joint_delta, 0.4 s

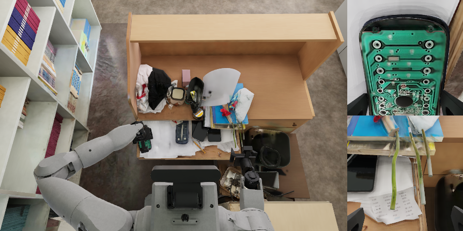R joints 40 -9 -15 132 -13 -36 6, 375 -331 125, 85 0 -53, 0 -100 0, 90. L joints 51 56 -84 -105 -41 -20 66, 472 218 26, 6 -1 -100, -24 97 -2, 72. Camera 57 27 1351, 39 1 -92, 0 -100 -1

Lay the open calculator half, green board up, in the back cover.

R500500500500500500500499 L498499499503497500498488
